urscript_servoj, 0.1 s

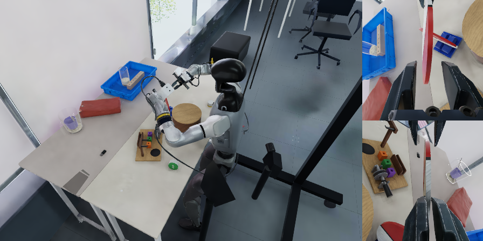R joints -50 -84 41 -11 45 -10 36, 317 -91 218, 46 82 -34, 77 -18 61, 5. L joints -76 56 -42 0 -27 14 -62, 329 9 231, 23 -79 -57, -80 18 -57, 25. Camera -102 813 966, 26 -66 -70, -93 -38 1
servoj([-0.8660, -1.4741, 0.7236, -0.1909, 0.7901, -0.1757, 0.6269]) # right
rq_move(240) # right
servoj([-1.3319, 0.9748, -0.7342, 0.0030, -0.4777, 0.2524, -1.0860]) # left
rq_move(177) # left

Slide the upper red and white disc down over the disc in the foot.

rq_move(255) # right
servoj([-1.3345, 0.9525, -0.7500, 0.0005, -0.4605, 0.2644, -1.0600]) # left
rq_move(176) # left
